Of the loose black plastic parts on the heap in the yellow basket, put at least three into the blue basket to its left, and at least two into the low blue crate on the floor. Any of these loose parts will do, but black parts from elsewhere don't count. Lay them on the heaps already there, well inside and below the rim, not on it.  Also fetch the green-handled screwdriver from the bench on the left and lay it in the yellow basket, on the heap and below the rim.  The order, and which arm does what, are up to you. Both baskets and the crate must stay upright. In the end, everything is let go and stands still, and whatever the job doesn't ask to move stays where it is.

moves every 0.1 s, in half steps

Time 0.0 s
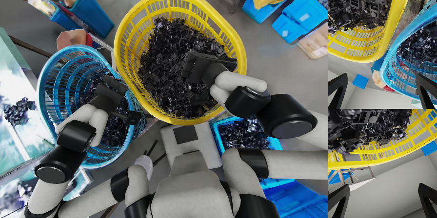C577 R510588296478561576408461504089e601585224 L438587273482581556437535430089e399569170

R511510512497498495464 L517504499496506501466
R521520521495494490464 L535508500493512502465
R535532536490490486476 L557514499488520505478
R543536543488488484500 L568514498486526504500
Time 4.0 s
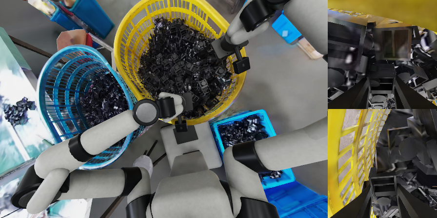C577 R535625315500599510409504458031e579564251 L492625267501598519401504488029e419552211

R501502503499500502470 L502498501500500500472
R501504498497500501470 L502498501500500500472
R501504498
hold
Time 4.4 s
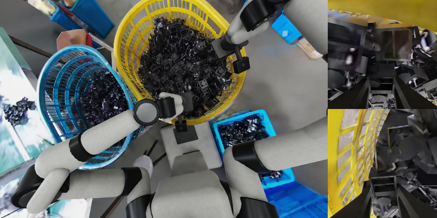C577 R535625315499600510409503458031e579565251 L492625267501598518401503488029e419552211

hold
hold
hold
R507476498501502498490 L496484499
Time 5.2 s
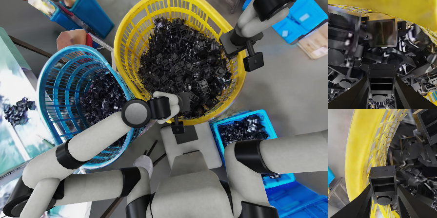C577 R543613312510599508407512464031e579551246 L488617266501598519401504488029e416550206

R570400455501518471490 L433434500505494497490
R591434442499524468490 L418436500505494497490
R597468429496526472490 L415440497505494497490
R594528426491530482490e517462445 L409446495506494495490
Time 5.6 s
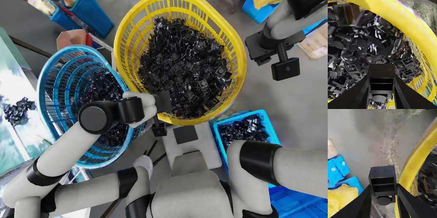C577 R563605299532595500407531480031e578535234 L473606265501598521401505485029e409553195

R584564432490530491490e533492460 L408448495508492494490
R571590438490526497490 L405456496511492493490
R564602440491522501490 L401464495513494493490
R555608444494520505490 L397476493514492494490
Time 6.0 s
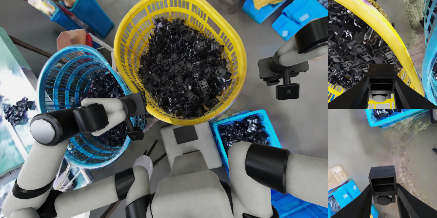C577 R580624285534593486406534496031e586538228 L455598264505596528402510483029e402562183

R548610446496518507490 L394486492514492494490
R537612447497516510490 L395498488513490493490
R535614446499516510490 L393506488512488495490
R530618444499516510490 L396518483509488497490
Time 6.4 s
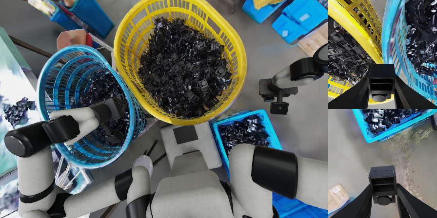C577 R591647272528594479405530508031e594545225 L436598261506593536403514479029e398574172

R530618444501514511490 L398528479508488496490
R525620441503512511490 L401538476505486497490
R525624432501512509490 L404544472502484501490
R519624431503512509490 L411552469497482501490
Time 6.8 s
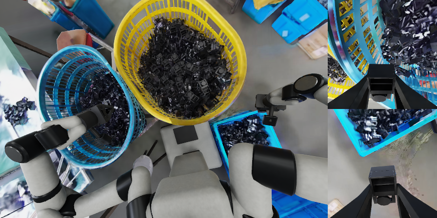C577 R597671260520596479404524517031e597553226 L418605257503592539406516471029e398585164

R514626427505510512490 L414558467495482503490
R512626420507508511490 L417564464491480503490
R506624418510508509490 L421566463489480503490
R498622411512508510490 L428570463489480503490
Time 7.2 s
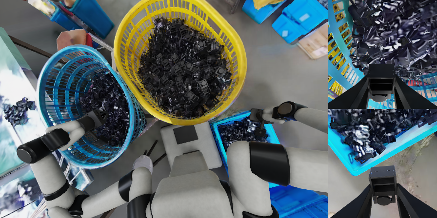C577 R600695245513598485404516524031e600565227 L403617251497594534410512459029e399592158

R496622411514506510490 L428574461487480502490
R491622407514504510490 L433578460484480504490
R487622406514504509490 L435578461484480504490
R481622404516504509490 L444576464485482502490
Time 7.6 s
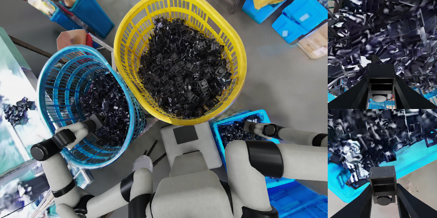C577 R600718229507600497404508527031e603583225 L390632244490597523415504447029e400596155

R479622404516504509490 L450576466485482500490
R478610414512504508490 L466568475490486499490
R475600425510504507490 L475560480492490500490
R480576464511504505490 L485544487496494499490e501520496
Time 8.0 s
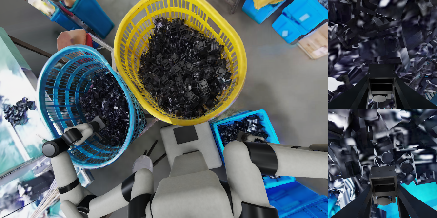C577 R598739213503600505404502529031e604603216 L383645239489598514420499440029e401599154

R486560479508502502490 L490536493e501520496
R490536491e500536466 L494510505
R494520500e503518476 L493494510505498504490
R495508488 L501504503500500500524
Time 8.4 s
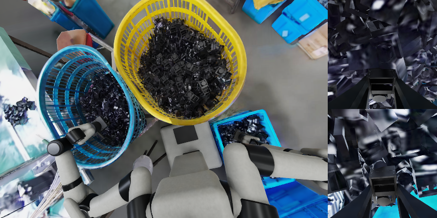C577 R596745214502599511405499530031e604610210 L382648239488598514421499439030e401601153

R503506482 L503506499500500500524
R502506492496502499522 L501506498500500500522
R501506496498502499522 L501504498500500500505
R501504498498502499521 L503504499
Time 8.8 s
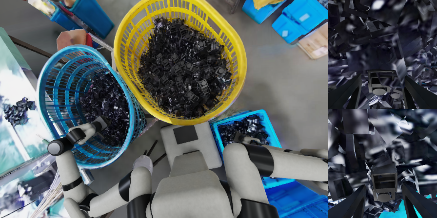C577 R597745212502600508405500530049e604611210 L382648239488598514421499439051e401601153

R499504502500502500505 L503504499
L503504499
hold
hold
